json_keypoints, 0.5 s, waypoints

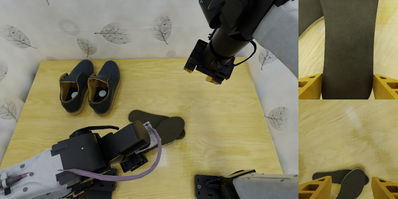R 307 -116 200, 18 7 -98, -39 -91 -14, 46. L 103 62 53, 19 -29 -94, -84 -54 0, 55. Camera 54 1 562, 41 6 -91, 7 -100 -4
{"right": {"points": [285.6, -124.5, 317.3, 319.9, -86.2, 204.0, 294.7, -146.0, 195.1]}, "left": {"points": [80.3, 96.9, 165.9, 71.3, 41.6, 53.4, 134.1, 81.9, 53.3]}}

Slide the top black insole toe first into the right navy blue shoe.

{"right": {"points": [285.7, -124.7, 317.0, 320.0, -86.5, 203.8, 294.8, -146.3, 194.9]}, "left": {"points": [99.7, 173.3, 296.7, 103.7, 125.8, 182.4, 132.7, 180.0, 177.5]}}
